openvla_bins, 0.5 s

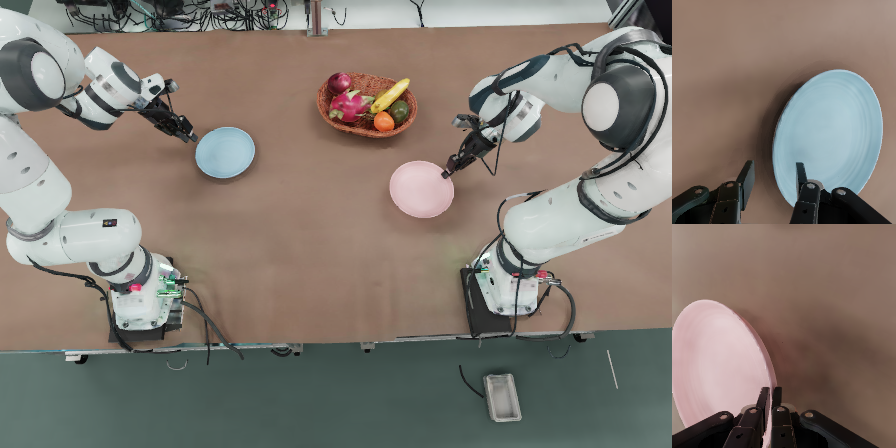R 349 -156 1206, -48 55 68, 73 -17 66, 4. L -481 -282 1264, 47 44 76, 85 2 -53, 37. Camera 1137, 1 -37 -93

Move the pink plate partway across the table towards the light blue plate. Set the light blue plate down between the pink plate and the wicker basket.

128 128 128 128 128 128 0 136 136 142 129 128 128 69
